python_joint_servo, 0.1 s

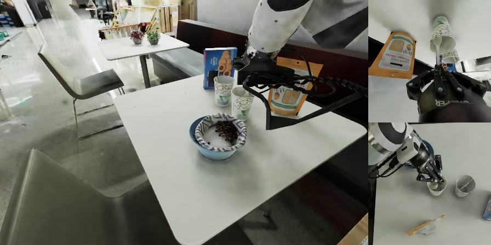R joints 8 3 -7 -143 -100 151 129, 545 -45 184, 56 -47 -68, 62 78 -3, 10. Camera 121 441 422, 71 -37 -60, -48 -88 -4
arm.servo_j([0.142, 0.046, -0.129, -2.495, -1.746, 2.641, 2.252])
arm.gripper.move(0.010)

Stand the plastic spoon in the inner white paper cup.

arm.servo_j([0.143, 0.116, -0.124, -2.452, -1.802, 2.635, 2.352])
arm.gripper.move(0.000)
